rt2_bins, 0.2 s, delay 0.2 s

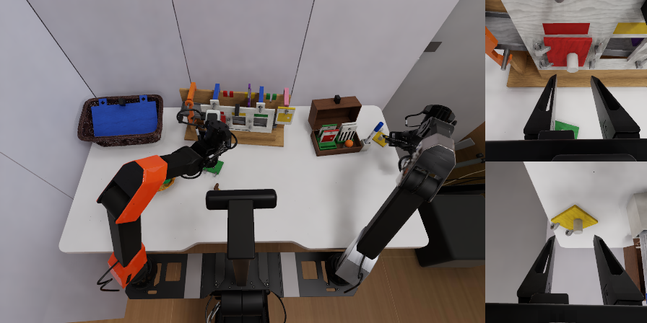R 421 -564 66, 50 -3 -87, 6 100 0, 42. L 424 77 142, 87 -7 -49, -8 -100 0, 38. Camera -113 -1 855, 50 -1 -87, -1 -100 0

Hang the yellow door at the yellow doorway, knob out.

0 132 128 126 128 128 128 158 128 128 128 128 128 128 149
